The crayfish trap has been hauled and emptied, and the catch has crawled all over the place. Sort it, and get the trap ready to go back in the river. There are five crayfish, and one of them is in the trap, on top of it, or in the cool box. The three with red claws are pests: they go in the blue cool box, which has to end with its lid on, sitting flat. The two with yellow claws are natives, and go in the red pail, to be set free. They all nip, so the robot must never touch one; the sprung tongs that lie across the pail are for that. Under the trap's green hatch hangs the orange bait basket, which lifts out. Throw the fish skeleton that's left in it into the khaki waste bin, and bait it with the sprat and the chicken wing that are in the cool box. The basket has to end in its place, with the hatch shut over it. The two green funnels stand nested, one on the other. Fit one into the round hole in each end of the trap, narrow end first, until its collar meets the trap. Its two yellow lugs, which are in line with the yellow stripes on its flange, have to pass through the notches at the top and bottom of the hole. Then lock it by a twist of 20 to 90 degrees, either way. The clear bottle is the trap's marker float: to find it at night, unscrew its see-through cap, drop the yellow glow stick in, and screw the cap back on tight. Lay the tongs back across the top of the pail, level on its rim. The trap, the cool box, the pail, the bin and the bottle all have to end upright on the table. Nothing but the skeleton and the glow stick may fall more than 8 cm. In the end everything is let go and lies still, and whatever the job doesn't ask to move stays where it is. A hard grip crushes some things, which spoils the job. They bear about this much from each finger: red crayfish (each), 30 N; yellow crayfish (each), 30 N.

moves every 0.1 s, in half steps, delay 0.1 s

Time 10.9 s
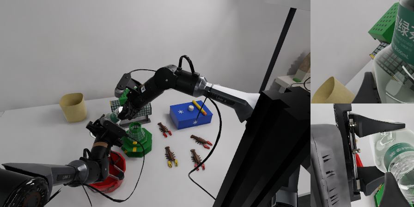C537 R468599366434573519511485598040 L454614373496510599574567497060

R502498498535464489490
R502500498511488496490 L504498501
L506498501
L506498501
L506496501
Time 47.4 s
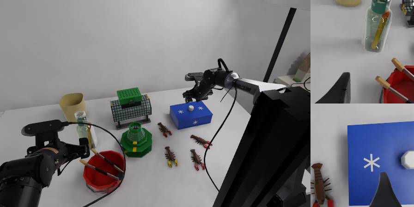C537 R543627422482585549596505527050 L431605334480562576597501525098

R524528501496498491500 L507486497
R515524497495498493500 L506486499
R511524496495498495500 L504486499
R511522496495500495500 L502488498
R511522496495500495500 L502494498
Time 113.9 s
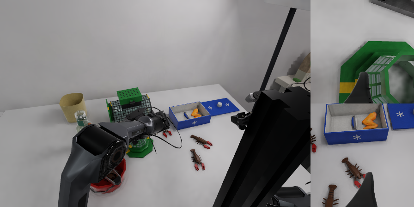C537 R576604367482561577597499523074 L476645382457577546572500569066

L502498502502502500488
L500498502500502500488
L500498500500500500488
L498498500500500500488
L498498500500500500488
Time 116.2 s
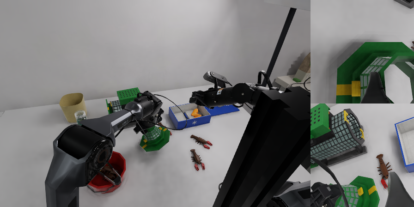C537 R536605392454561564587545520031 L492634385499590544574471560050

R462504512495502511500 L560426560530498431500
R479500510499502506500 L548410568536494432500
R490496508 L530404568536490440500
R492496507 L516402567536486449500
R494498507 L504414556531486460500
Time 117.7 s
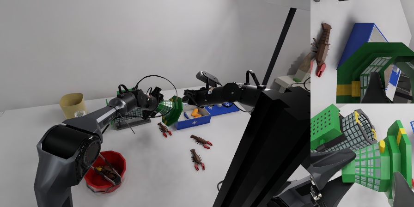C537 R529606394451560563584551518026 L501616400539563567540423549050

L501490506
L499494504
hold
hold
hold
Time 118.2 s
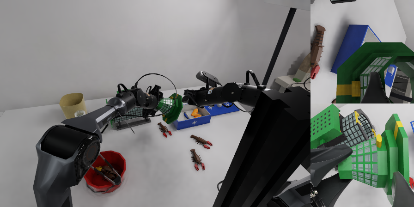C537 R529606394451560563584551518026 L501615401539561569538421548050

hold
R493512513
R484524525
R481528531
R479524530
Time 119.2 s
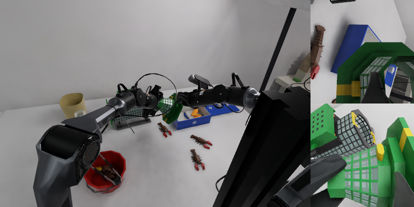C537 R525613401451560563585549519026 L501615401540561569539421548050

hold
R498498500499500504474
R498498500499500504474
R500498500499500504488
R500500498500500502495
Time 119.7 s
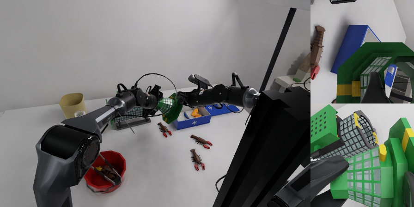C537 R524613401450559563584551518006 L501615401539561569539421548050

R500500498500500500495
R500502498500500500495
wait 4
L502500498
hold
L502500498498498500506
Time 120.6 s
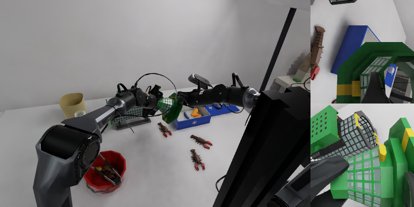C537 R524613401450559563584552518006 L501614401539561569539421548050

hold
L502500498498498500519
L504500499498498500519
R500496500 L500496492500500502518
R500490502 L496496481499502504508
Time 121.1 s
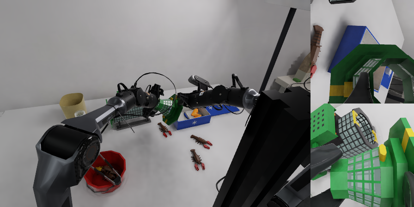C537 R524614401450560562584551518006 L501613402539560570536421549069

R500492502 L486480462
R498492502 L476472443497504503500
R496480518506508510495 L435468443499500512500
R493468531510516519495 L398470453504498519500
R495450552517528533495 L363486462504494529500
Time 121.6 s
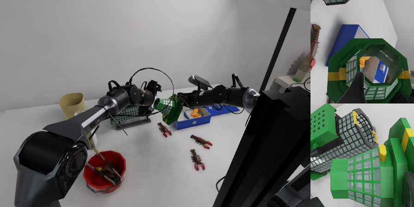C537 R524613401450559563584552518006 L496604395538558572537419546075

R497438569522536542495 L348498464502492535500
R508434575523542546495 L346504458502492539500
R518432576525544546495 L347506452501492541500
R528452578528548541495 L349508440499492541500
R531472581530550533495 L354510431497492542500
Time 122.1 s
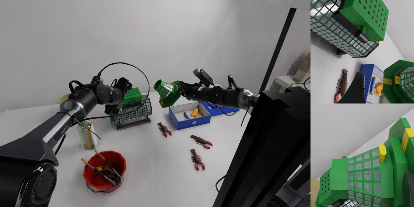C537 R525604413456538581572569508006 L465597388520558579549425543075

R514522575531538507495 L358514419494492544500
R496562567531524482495 L362516412492492543500
R478570553526504459495 L368520401488490544500
R468562542520492447495 L376524395486490544500
R464542535517484442495 L384528384484490544500
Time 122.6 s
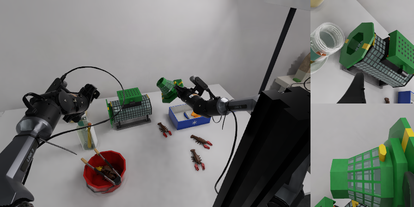C537 R526615426472526593577564505006 L435594372496559581564439547075

R464534535515482442495 L392532378482490545500
R466536533513480441495 L404538368478488544500
R465542529511478443495 L413540364474488543500
R467550528509476443495 L425548358470486545500
R469552528509476443495 L434552354466486544500
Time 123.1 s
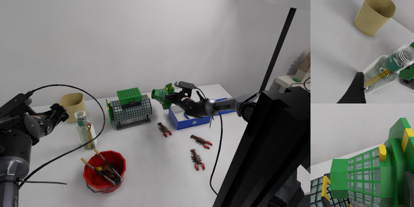C537 R519625432470531590593529521006 L413595347469559575573465558075

R461542518509478451495 L450554364465488537500
R453530510509484461495 L464554377464488531500
R446514496505490477495 L481550408471492520500
R439502487504496491495 L489546428475494513500
R444496484 L497538458482498506500
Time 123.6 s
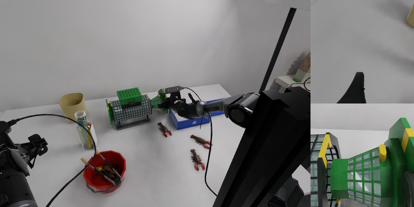C537 R510633434468537587594500534006 L404599322446558561572494569075

R450494487 L501532478486500499500
R470490495 L506528493491500494500
R491488504 L505528495493500494500
R503488507503504503495 L505526495493500494500
R505490507 L503526495493502494500
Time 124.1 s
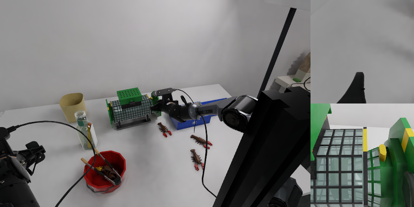C537 R502633430467538586593499536006 L403600319444558558572499570075

R503490507 L503520497495502495500
R503490507 L502514498
R503490507 L502510500
R503494505 L502506500
R501498504
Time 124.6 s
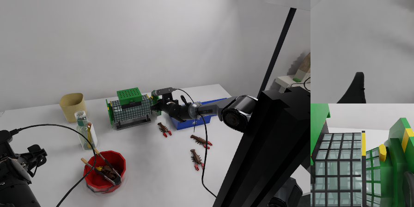C537 R502632431467537587593499535006 L404603318445561557573501569075

hold
hold
hold
hold
R494502499498502500495
R487504495
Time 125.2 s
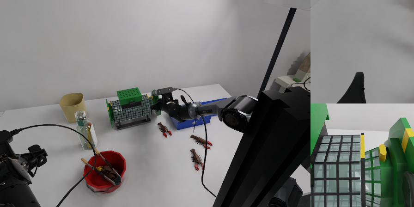C537 R502632431468536587594500535006 L404603318445561557572500569075

R482506490504500501495
R479508485512500503495
R479508483512498503495
R481508484506498499495
R483504492489496494495
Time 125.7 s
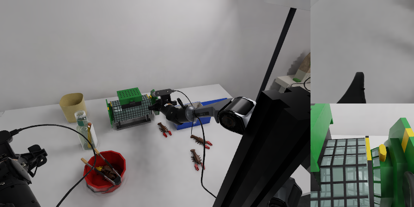C537 R500633431469531590594501533006 L404603318445561557572500569075

R484496498474496488495
R486496499476496489495
R487498495483496494495
R487504485505494503495
R488506481525494510495
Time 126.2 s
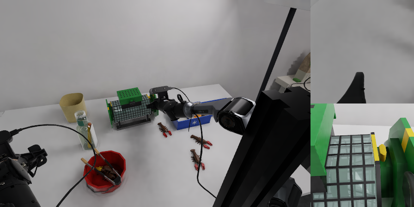C537 R498633431471541586595500532006 L404603318445561557572500569075

R486506480523494507495
R483504484514494503495
R480498489491494494495
R479494495474494490495
R475494494475494490495
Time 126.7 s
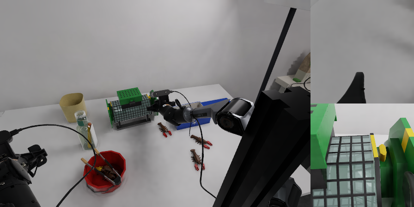C537 R499633431471534590595499531006 L404603318445561557572500569075

R472498488482492496495
R476504480502490502495
R477508476517490506495
R478506479511490505495
R475500484502492500495
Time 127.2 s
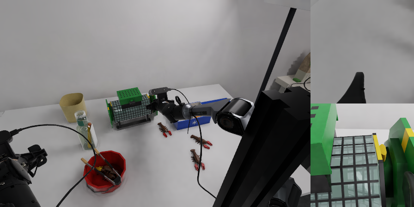C537 R498633431472537589595500530006 L404603318445561557572500569075

R478500487497492497495
R478500487496492499495
R478502487498492500495
R478502487498492500495
R478502487498492500495
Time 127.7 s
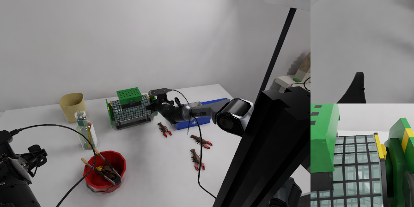C537 R497633431472536589595499531006 L404603318445561557572500569075

R478502487498492500495
R480502487498492500495
R480502487498492500495
R482502488498494500495
R484500490
R488500491
R488500491
R488500491
R488500491
R488504489502496502509
R489506485505496503500
R491508484507496504500
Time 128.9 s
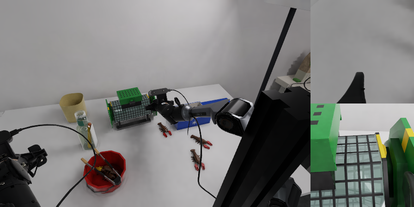C537 R496632430470536589595500532006 L404603318445561557572500569075

R508516490510502502500
R511522488512502503500
R513526487514502503500
R517532487517502506500
R521538488519504506500
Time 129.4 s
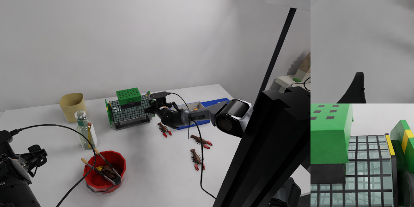C537 R495633428467528590594500535006 L404603318445561557572500569075

R523544489521504507500
R525548491521504507500
R524554493521504507500
R524556493521504507500
R524552495512504503500
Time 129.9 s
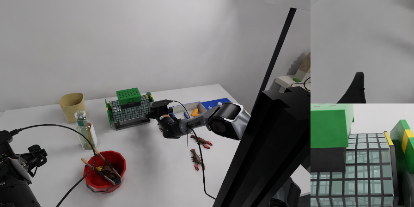C537 R495635426466510593594501534007 L404603318445561557572500569075

R523548497
R523546499
R523546499497502497500
R523544499495502497500
R520542500495502495500
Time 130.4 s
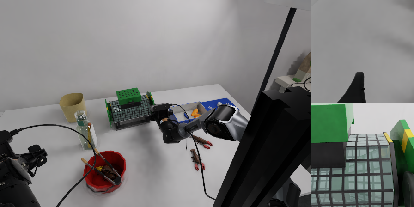C537 R495636425466503594594501534007 L404603318445561557572500569075

R518538502493502494500
R516526503495504495500
R513514507
R510506508
R510502508500504500514
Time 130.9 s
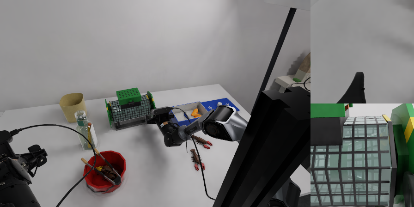C537 R496641424465506594594500535006 L404603318445561557572500569075

R509500506500502500511
R509488506503504503505
R506464510509504506500
R506460510511504506500
R504462509509502506500
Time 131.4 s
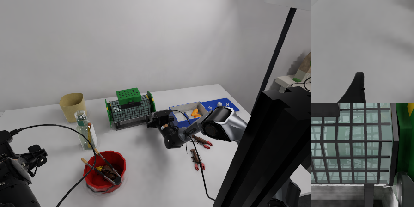C537 R497647424465512593594499535017 L404603318445561557572500569075

R503466507507502506500
R499474506505502503500
R498484502
R498494502
hold
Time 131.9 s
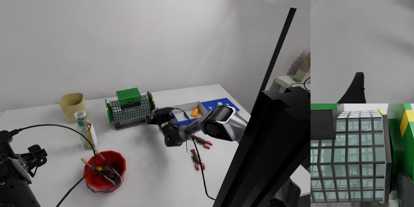C537 R497642425466507594594500534017 L404603318445561557572500569075

hold
hold
hold
hold
R508502475 L498490528498506498500
R515502450 L496482554497512495500
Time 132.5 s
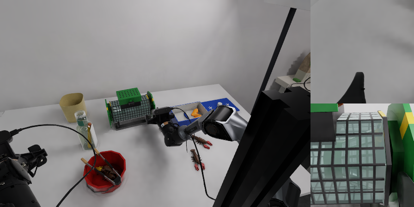C537 R497642425467507594594500533017 L404603319446562557572499569075

R534486446496500501500 L498468592495520495494
R547472453491500502500 L501460615495524497494
R561448485485500505500 L515464634494526499492
R571434512478500505500 L526470643496524499495
R589426522473500502500 L540480644496524499494
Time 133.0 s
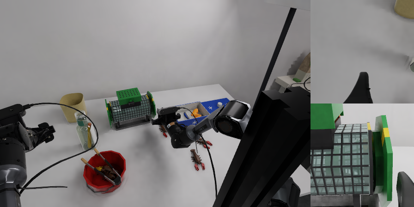C537 R505634418467510594594502533017 L405600340459567561582498557067

R599424516469498499500 L549484642498524500500
R608426495470496497500 L562490637498524502494
R611430479470494495500 L573494633500522502500
R613440460471494492500 L585500625500522502495
R616448446472494490500 L590504620502520502500
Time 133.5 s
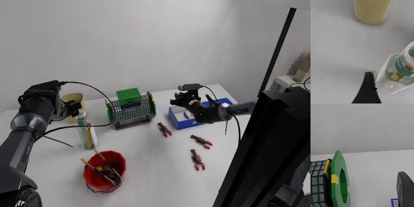C537 R527613420467524591594510531017 L417601369471571564590498543059

R616460429472496488500 L600506612501520504495
R615468417472496486500 L606508605503520505500
R609482403473498484500 L614512597503520503495
R606494392473498482500 L619514590503520503500
R600508383474500480500 L620516578505518503500
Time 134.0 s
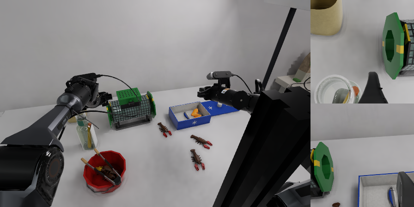C537 R551600405468538587595510531017 L439607391481573566595499530052

R597518376474502480500 L620516568505518503500
R589530374473504482500 L603510553505514503500
R583538373471506481500 L589504542505512503500
R566542388473506482500 L563498528506508501495
R553544401477506485500 L547494521506506501495
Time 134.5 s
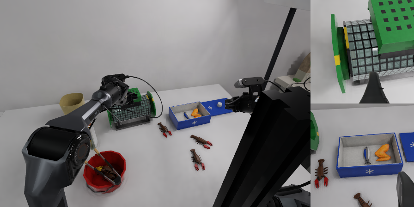C537 R569599381475552581596504527017 L461614403487573568598499519050

R539542427480506487500 L526490512505504503500
R529538445483506492500 L514484509505504503500
R518530467487504493500 L507480506505502503500
R512524482491502496500 L505478505506502501500
R508522492492502498500 L503480505506502501500
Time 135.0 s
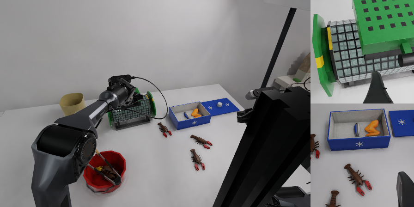C537 R575602368481558579597499525017 L465615404488572568598499518047

R506520493492502498500 L503482505
R501518494492500500500 L503484503
R503518495492502500500 L503486503
R501516496494500501500 L502490500
R500512498 L500492500
